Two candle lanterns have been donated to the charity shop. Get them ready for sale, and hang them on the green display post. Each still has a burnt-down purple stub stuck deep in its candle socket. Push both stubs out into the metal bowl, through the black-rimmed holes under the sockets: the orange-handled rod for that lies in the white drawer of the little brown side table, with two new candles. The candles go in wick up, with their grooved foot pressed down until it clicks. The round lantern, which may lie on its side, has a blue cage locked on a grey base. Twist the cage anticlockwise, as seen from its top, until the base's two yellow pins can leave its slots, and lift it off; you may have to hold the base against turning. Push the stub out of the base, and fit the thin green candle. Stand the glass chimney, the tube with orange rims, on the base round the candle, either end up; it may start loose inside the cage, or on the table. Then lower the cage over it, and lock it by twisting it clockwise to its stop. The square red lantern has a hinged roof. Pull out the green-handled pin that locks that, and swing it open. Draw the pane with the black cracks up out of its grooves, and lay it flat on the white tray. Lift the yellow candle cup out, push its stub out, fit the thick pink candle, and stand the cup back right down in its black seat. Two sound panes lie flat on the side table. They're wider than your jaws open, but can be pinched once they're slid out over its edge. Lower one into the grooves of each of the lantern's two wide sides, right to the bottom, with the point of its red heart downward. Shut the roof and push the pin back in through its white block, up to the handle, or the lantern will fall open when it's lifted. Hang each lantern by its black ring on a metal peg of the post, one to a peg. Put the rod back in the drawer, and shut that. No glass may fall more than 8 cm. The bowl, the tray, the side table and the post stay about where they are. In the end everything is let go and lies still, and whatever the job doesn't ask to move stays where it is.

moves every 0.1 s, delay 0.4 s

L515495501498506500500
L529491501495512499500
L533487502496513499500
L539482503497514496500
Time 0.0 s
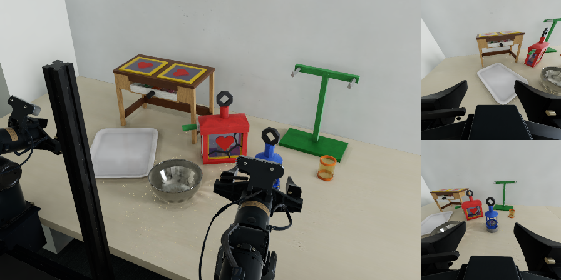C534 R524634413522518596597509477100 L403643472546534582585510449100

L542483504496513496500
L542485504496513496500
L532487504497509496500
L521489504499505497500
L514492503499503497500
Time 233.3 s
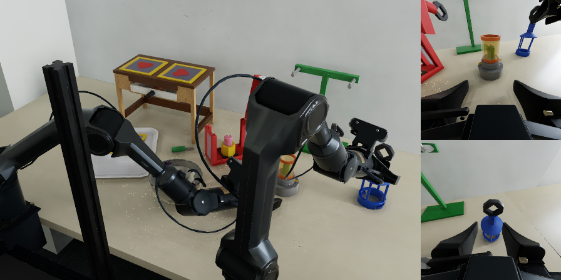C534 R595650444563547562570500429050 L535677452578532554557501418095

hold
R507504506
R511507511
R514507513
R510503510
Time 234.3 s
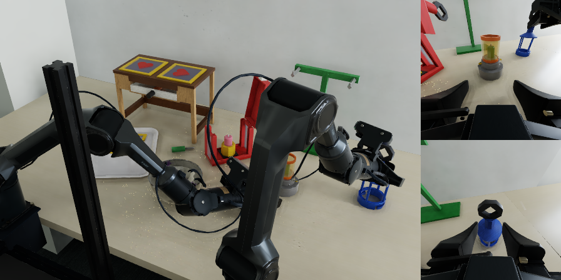C534 R599653447564547561569500428050 L535677452578532554557501418095

R506501509
R505501508
R503499506
R502498505
R501497504
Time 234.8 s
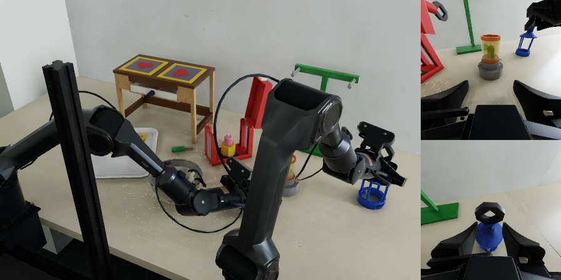C534 R602655449564547561569500428050 L535677452578532554557501418095

R500497504
R500497503
R500497503
R500497503
R500498502
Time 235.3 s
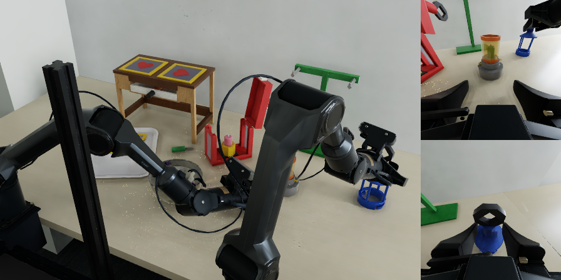C534 R603656450564547561569500428050 L535677452578532554557501418095

hold
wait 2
R500500500501500500460
R500500500501500500460
R500500500501500500464
R500500500500500500479
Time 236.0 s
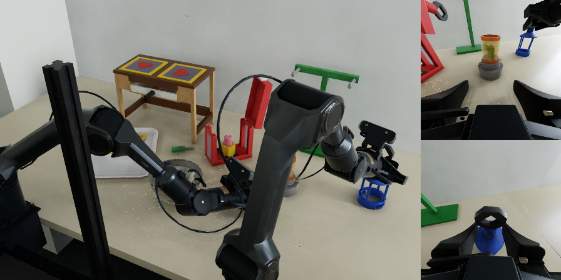C534 R603655451564546562570500428050 L535677452578532554557501418095

R500498500501500499478
R500498500501500499478
R497482502501499499490
R495467504501497499490
R481460513503491499490
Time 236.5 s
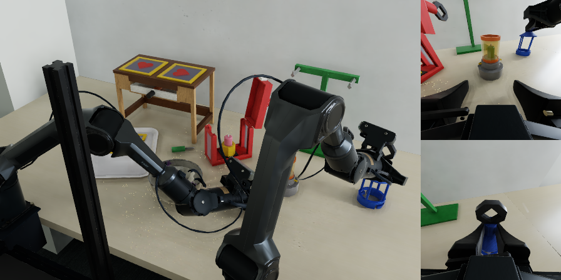C534 R603656451564546561570500428022 L535677452578532554557501418095

R469459524504484498490
R462465527504481498490
R460471525504481498490
R464475521503483498490
R464475517503484498490
